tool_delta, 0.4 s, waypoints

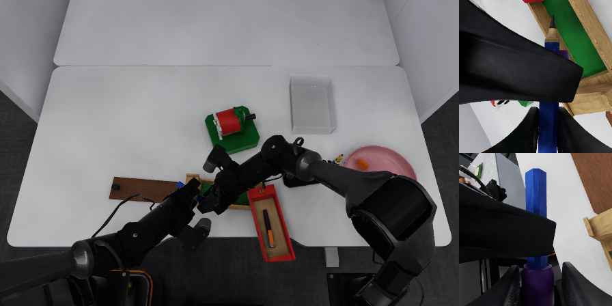R -58 738 201, -73 62 -30, 22 62 75, 33. L -87 724 217, 37 69 63, -54 71 -46, 13. Camera 876, 0 91 41, 100 0 0

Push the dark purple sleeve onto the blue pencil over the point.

R474510439496505505499 L502502513486499488487
